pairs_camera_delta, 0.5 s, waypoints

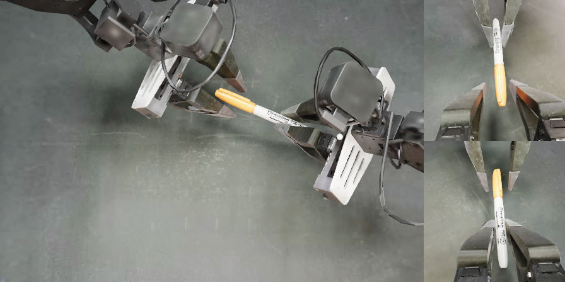R 89 -23 675, -74 -18 65, 43 -87 25, 11. L 20 -55 688, 76 49 43, -42 87 -26, 33. Camera 708, 1 -28 -96

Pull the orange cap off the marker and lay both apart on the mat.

R: rotation rx=+0.1 ry=-0.3 rz=+0.0 grip=-11 | L: position x=+4 y=+3 z=+3 rotation rx=-0.4 ry=-0.2 rz=+0.1 grip=-33
